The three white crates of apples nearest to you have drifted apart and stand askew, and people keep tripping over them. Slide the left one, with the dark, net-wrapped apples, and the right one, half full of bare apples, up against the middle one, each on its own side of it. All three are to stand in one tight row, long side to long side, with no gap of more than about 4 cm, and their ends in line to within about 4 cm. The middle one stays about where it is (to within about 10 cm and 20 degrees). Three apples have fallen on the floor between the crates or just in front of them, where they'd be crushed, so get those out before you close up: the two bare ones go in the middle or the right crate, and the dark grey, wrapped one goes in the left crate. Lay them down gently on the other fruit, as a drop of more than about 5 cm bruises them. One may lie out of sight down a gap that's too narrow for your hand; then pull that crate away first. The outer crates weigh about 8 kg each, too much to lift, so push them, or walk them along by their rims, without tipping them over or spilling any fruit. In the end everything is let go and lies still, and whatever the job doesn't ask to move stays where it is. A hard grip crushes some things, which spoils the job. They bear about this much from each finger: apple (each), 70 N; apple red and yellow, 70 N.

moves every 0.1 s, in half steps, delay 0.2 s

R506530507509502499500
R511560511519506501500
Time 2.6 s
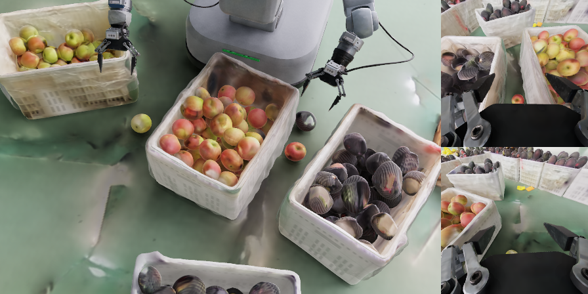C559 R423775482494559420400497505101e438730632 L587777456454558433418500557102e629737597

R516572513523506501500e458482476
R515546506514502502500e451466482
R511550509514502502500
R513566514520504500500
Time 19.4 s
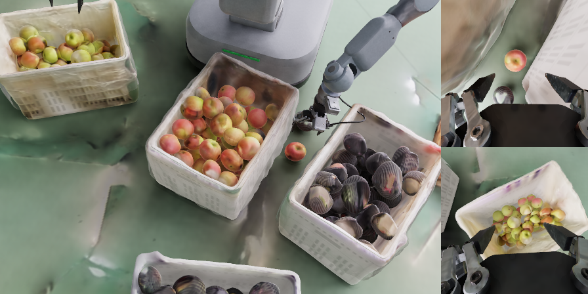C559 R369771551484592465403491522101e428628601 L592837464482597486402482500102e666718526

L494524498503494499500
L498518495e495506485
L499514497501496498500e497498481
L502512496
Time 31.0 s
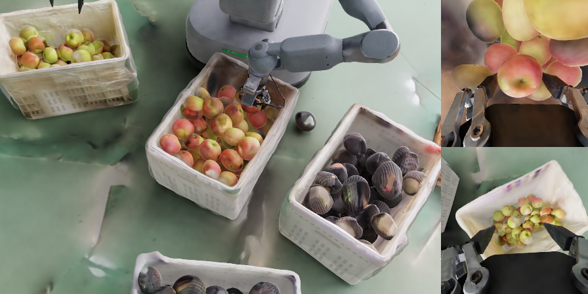C559 R369772551484593465403491522101e428628601 L542824489498600508410495543083e627718469

L498512499
L500514500
L503510503
L503510503
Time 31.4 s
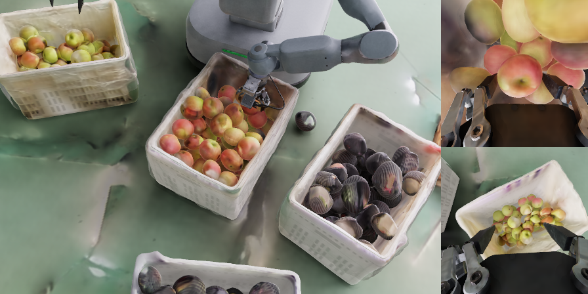C559 R369772551484593465403491522101e428628601 L542826488498600507410495543083e626718468

L500512504
L502514505
L500510504
L501510503
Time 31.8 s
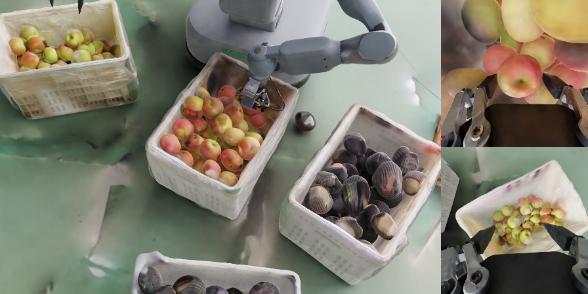C559 R369772551484593465403492522101e428628601 L542828488498600507410495543083e626719469

L500500500
L500500500
hold
hold
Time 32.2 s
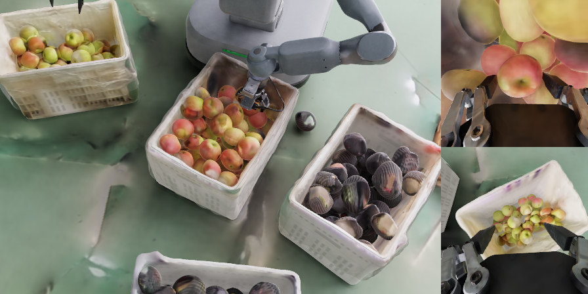C559 R369772551484593465403492522101e428628601 L542828488498600508410495543083e625719469

hold
L500500500500500500514
L500500500500500500514
L500500500500500500513
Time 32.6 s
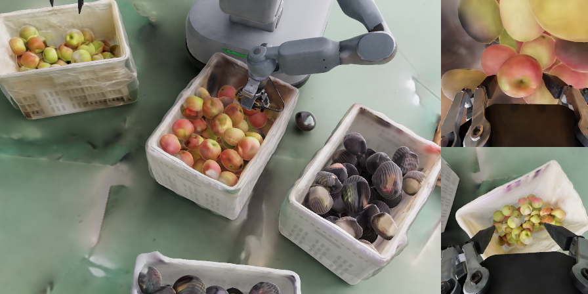C559 R369772551484593465403492522101e428628601 L541828488498600508410495543083e625719468

L500500500500500500505
hold
hold
hold
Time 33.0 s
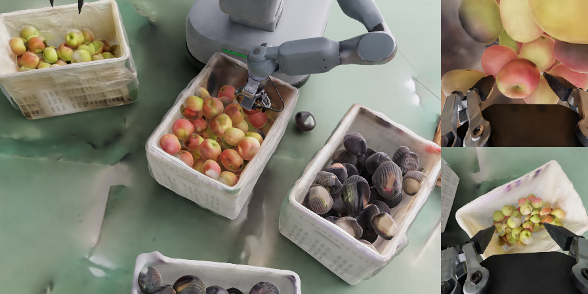C559 R369772551484593465403492522101e428628601 L541828488498600508410495543095e627717469

L503456497
L507410494499498502500
L506384481497494507500
L514384478497492507500
L527392466496486509500
L536398461495480513500
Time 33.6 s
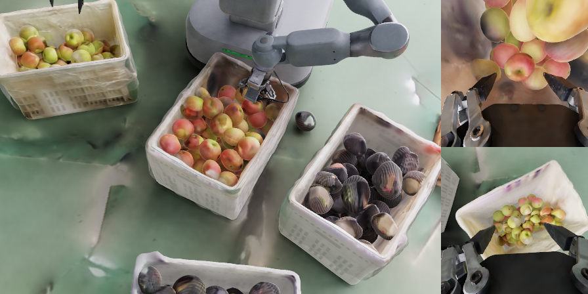C559 R369772551484593465403492522101e428628601 L545809486496600508408494539095e635709472

L556416454494474515500
L568428453496474516500
L574456464498476510500
L567478474498482506500
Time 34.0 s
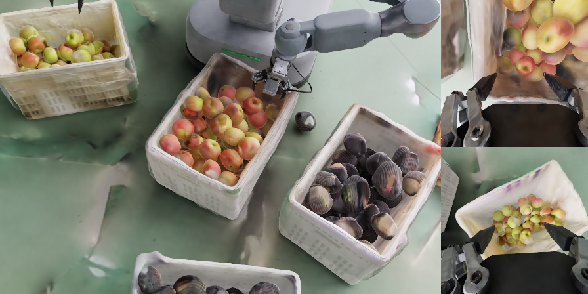C559 R369772551484593465403492522101e428628601 L556792477486599504404486523095e652698484

L567490485501484503500
L541494489501490503500
L541502489500492500500
L558510492500490500500
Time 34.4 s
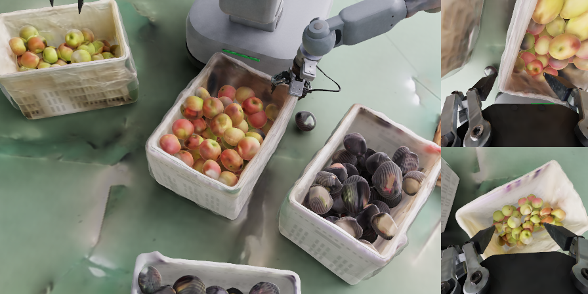C559 R369772551484593465403492522101e428628601 L568789473483599502402483512095e664691501

L575516492501486498500
L548512499503492499500
L542518503503494499505
L554528505503492497505
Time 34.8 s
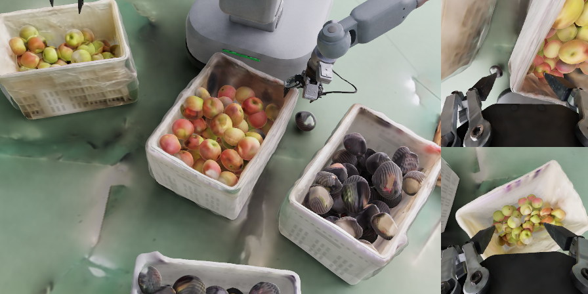C559 R369772551484593465403492522101e428628601 L579791472483599501402483506095e668688510

L570538508504488495500
L543524507501492498500
L537532516503492497500
L536546522503492497500
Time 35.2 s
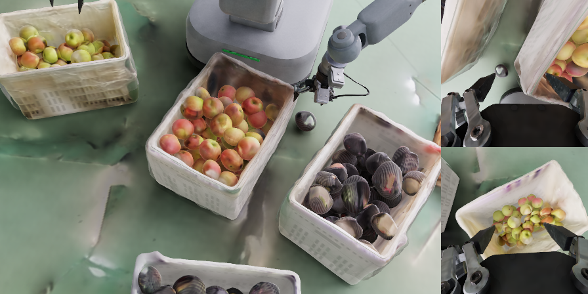C559 R369772551484593465403492522101e428628601 L589796472485599501401485501100e670686516

L547558526503490497500
L531536520503494499500
L527540524503494497500e498488495
L523552527503494499500e497492488
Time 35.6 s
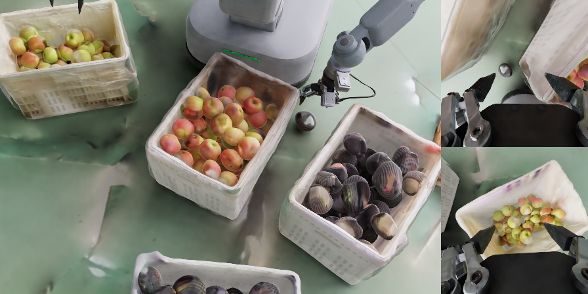C559 R369772551484593465403492522101e428628601 L596805476486599502401486496100e670684518

L529564538505494498500
L520540524503494497500
L514542528503496497500
L514554530503494499500
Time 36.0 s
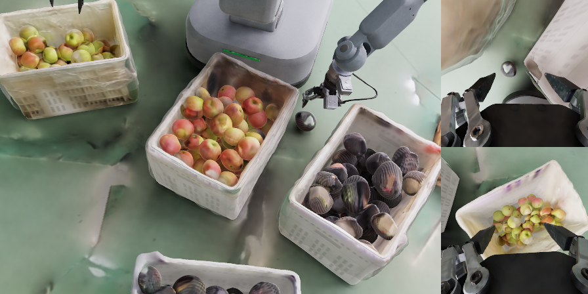C559 R369772551484593465403492522101e428628601 L600814480487599502401488492100e670684516

L519566543505494498500
L516542529
L512542529503496499500
L509554530501494498500
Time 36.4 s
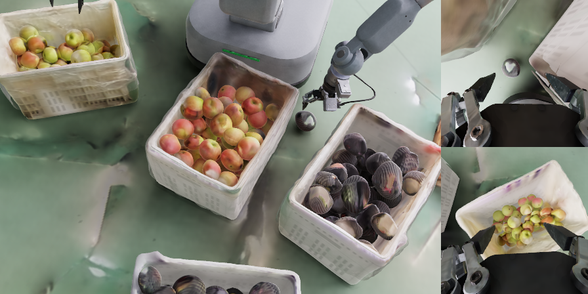C559 R369772551484593465403492522101e428628601 L603824486488599504401489489100e669686513

L513562542503496497500
L509542530
L510534524503498497500
L505534519
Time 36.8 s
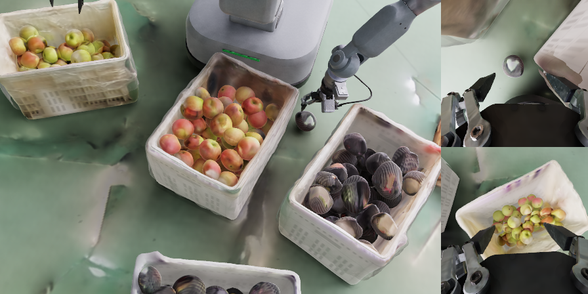C559 R369772551484593465403492522101e428628601 L604834491489599504402490486100e667690509

L504532521503496499500
L506526518
L505522515
L503518514
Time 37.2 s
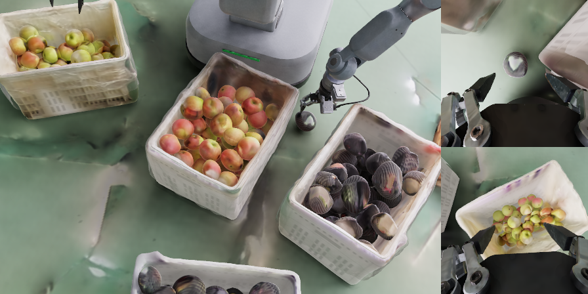C559 R369772551484593465403492522101e428628601 L605840494490599505402491484100e666693506

L503514512
L502512510
L501512507
L501512507502498501500
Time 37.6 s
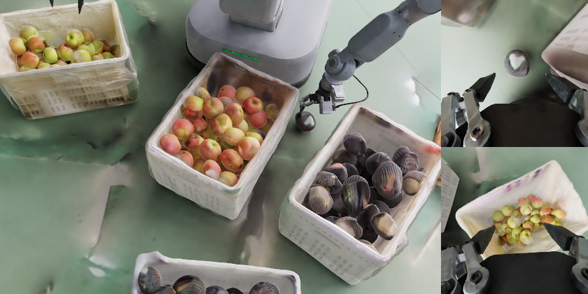C559 R369772551484593465403492522101e428628601 L605843496490599505402491484100e665695505

L503510508
L504506506
L502502505
hold
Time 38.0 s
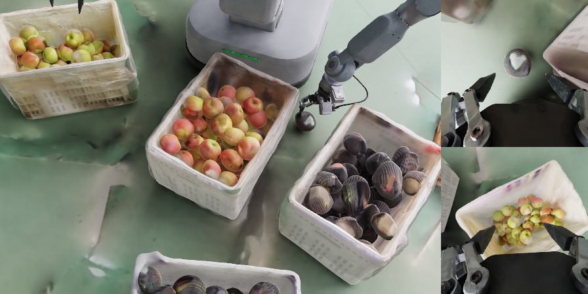C559 R369772551484593465403492522101e428628601 L605844497489599505402490483100e665696504

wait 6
L496528500
L494556500
L496566500
L502556501
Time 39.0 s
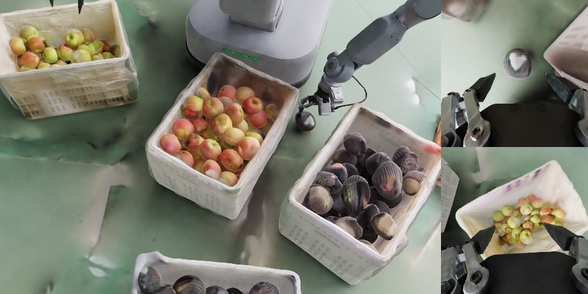C559 R369772551484593465403492522101e428628601 L603850497489599505402490483100e663699502

L502546501
L502526501
L503520499
L500522500
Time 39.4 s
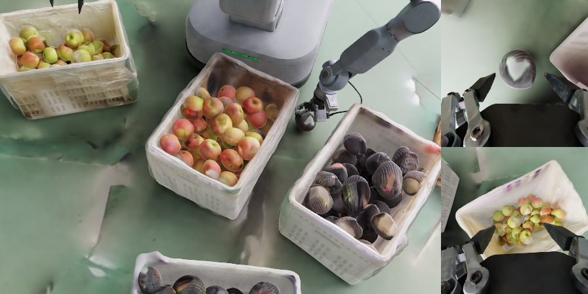C559 R369772551484593465403492522101e428628601 L603858497489599505402490483100e660707497

L499524502
L501518503
L500516500
L500514500
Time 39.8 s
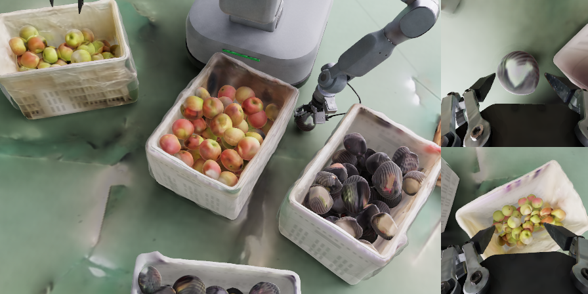C559 R369772551484593465403492522101e428628601 L603862497489599505402490483100e658709496

L500514500
L500514500
L497512501e500514506
L500506500501500498460e501508507
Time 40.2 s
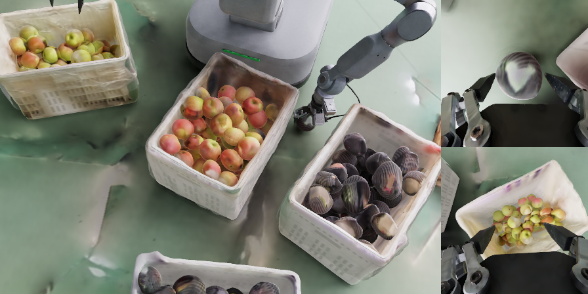C559 R369772551484593465403492522101e428628601 L603865497489599505402490483100e657711496

L500502500500500500460
L497500497500500500460
L494500498500500500460
L495500496500500500460
